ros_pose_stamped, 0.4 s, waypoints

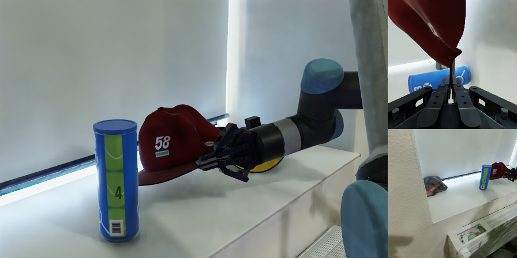R 489 -381 93, 74 64 -19, -23 -2 -97, 2. Camera 196 475 411, 34 -90 -27, -94 -35 0
pose: {position: {x: 0.4889, y: -0.3806, z: 0.0926}, orientation: {x: -0.680, y: 0.365, z: -0.225, w: 0.595}}
gripper: {position: 0.0023}

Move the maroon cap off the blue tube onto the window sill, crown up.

pose: {position: {x: 0.4896, y: -0.3805, z: 0.0682}, orientation: {x: -0.682, y: 0.366, z: -0.224, w: 0.592}}
gripper: {position: 0.0162}
